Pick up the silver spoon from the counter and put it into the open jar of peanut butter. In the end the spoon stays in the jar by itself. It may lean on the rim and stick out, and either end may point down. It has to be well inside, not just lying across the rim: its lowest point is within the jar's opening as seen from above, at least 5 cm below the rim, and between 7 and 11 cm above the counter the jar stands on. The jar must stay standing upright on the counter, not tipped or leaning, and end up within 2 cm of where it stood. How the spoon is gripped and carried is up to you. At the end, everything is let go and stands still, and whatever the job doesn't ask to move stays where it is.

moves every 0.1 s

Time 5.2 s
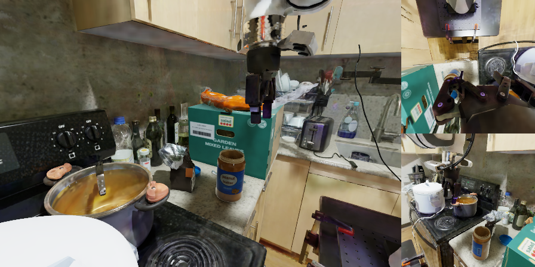C518 R539530359508599489443495418088e637438310

R497504515501500499494
R495509531502499498494
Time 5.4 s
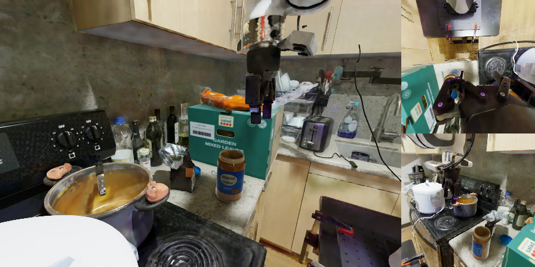C518 R539531360508599489443496418084e637438310

R491515555504498497484
R487519573505498496489
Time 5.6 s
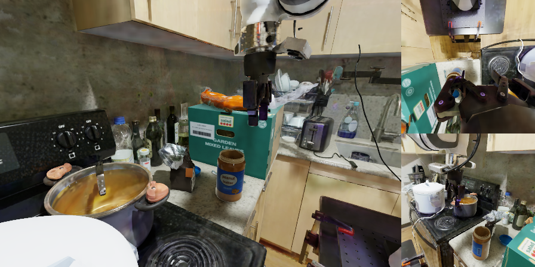C518 R538533366509599492443498418075e633437312

R484522583505498496481
R482523587505497495490
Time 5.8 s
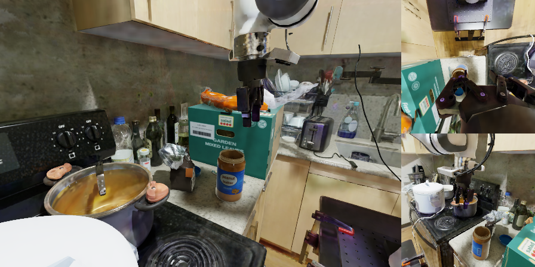C518 R537536378511599495444502417065e627437317

R482525586505497494482
R481527585505497494491
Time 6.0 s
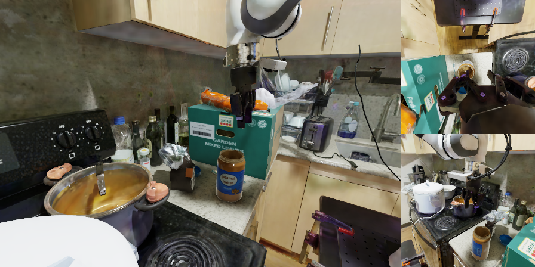C518 R535540389513599497445505417055e619437323

R481530582505497493484
R482533580505497493492
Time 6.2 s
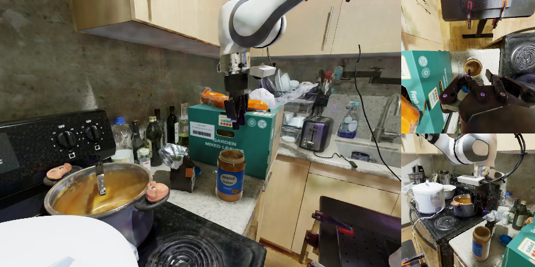C518 R533544400516599500446509416046e612439329

R483539577504497491487
R484543574503498491494
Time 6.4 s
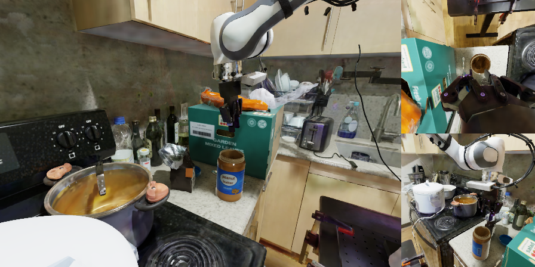C518 R532550410520598502447513416039e604441335

R485548569501498490490
R487553564500498489500
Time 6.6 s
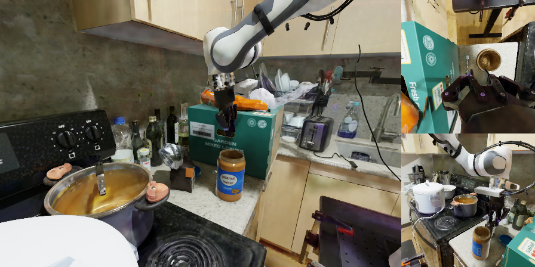C518 R530557419525597502448515416034e596446342

R489557556499499487493
R492559548498500485500
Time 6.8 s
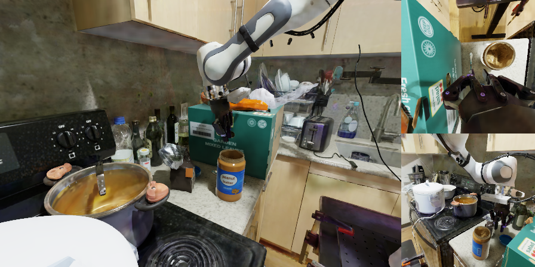C518 R529566426530595502449518416030e589452348

R496559535495501483500
R499558527494502482500
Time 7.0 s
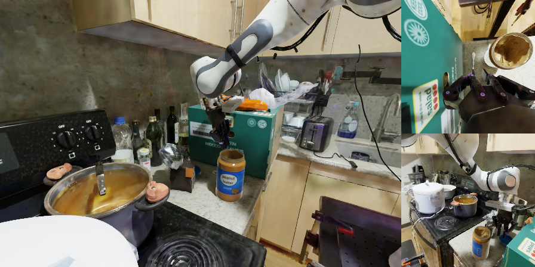C518 R529575429537593499450519415029e582459354

R501557519493503482500
R502556514493503482500
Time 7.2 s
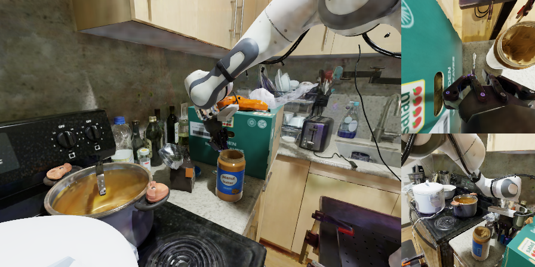C518 R529584431545589495451520415029e576468359

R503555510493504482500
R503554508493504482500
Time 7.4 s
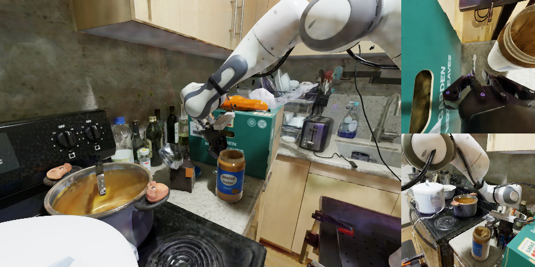C518 R531593431552585491451520415029e571477363

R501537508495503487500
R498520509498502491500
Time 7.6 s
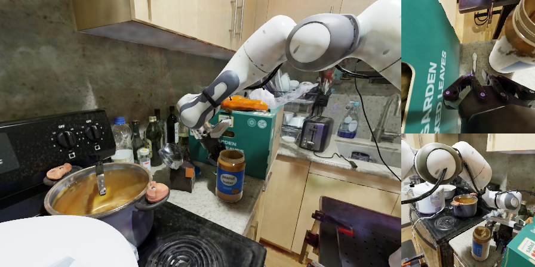C518 R531600431557581488452521415029e568485365

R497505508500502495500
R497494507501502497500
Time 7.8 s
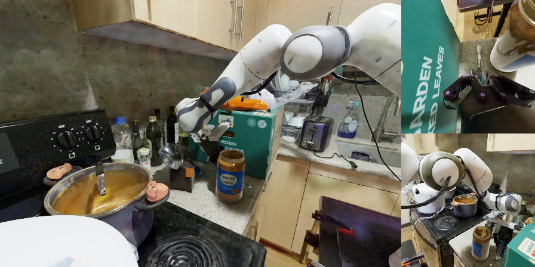C518 R531602432558580487452521415029e566489366

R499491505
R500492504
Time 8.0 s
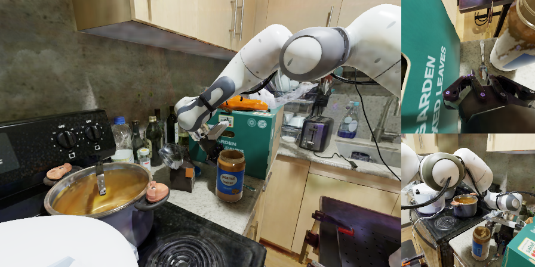C518 R530601432558580487452522415029e566489366

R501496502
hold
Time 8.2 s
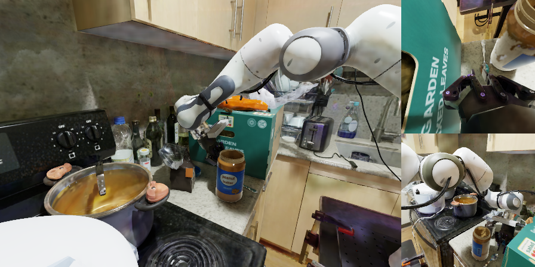C518 R530599433559580487451522415029e566489367

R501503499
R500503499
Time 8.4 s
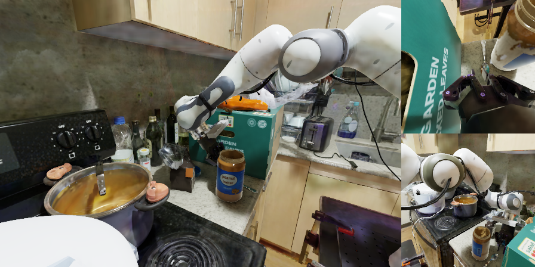C518 R531600433559579487451523416029e566490367

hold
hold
